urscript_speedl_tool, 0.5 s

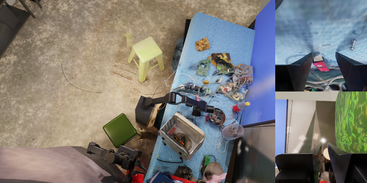R 37 1103 -122, 85 -41 -34, -36 2 -93, 13. L 501 1569 366, 14 91 39, -94 -1 35, 51. Camera 1578, 0 96 29, 100 0 0

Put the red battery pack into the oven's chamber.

speedl(in_tool([0.144, 0.002, -0.124, -0.01, 0.64, -0.02]), a=5) # right
rq_move(212) # right
speedl(in_tool([0.001, 0.024, 0.000, 0.05, 0.00, 0.12]), a=5) # left
rq_move(104) # left
